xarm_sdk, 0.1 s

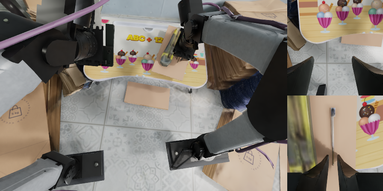R 375 -221 72, 40 -23 -89, -50 -86 0, 15. L 315 87 200, 63 -13 -77, -19 -98 0, 67. Camera 54 0 571, 31 -9 -95, -12 -99 5
right.set_servo_cartesian([374.7, -221.0, 71.6, -179.8, -27.1, -30.3])
right.set_gripper_position(144)
left.set_servo_cartesian([315.3, 87.1, 199.7, 179.7, -40.0, -10.9])
left.set_gripper_position(658)

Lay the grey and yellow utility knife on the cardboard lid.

right.set_servo_cartesian([375.0, -221.5, 85.9, -178.6, -29.0, -31.0])
right.set_gripper_position(149)
left.set_gripper_position(662)
